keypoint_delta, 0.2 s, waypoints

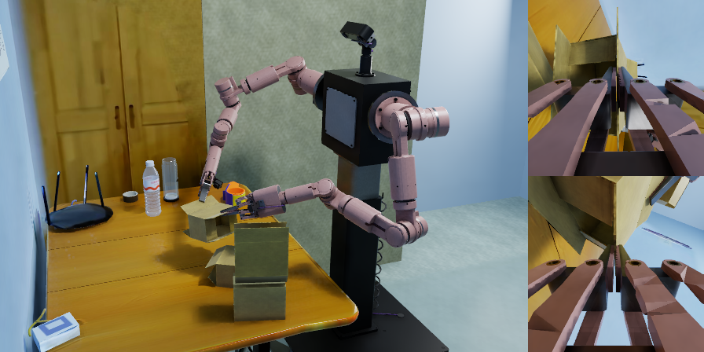R -209 708 1706, -8 29 -95, 33 -90 -30, 2. L -121 705 1595, -93 33 19, -28 -93 25, 2. Camera 911, 0 34 94, 100 0 0

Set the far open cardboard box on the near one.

R521499464512495498509503502 L531502474499505489497496491
